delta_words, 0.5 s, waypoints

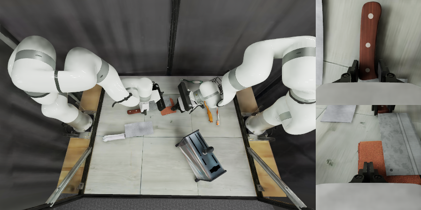R 107 856 379, -76 64 -15, -21 -1 98, 0. L -95 861 378, -12 99 -2, -27 -1 96, 35. Camera 880, 0 90 43, 100 0 0

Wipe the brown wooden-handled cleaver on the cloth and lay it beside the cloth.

R right 3 down 3 tipright 1 L left 73 up 1 near 16 tipleft 1 close 35
